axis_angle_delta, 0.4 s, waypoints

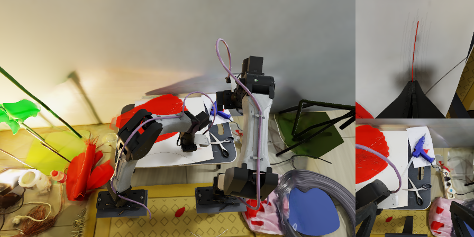R 270 -248 321, 47 3 -88, 3 -100 -1, 90. L 225 -85 33, -1 0 -100, -99 -11 1, 0. Camera -180 -35 902, 56 -1 -83, -4 -100 -2

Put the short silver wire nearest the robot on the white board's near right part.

right position: 0.0 0.0 0.0
left position: 0.2 -0.3 -0.8; rotation: 0.23 0.17 -0.96 1.0
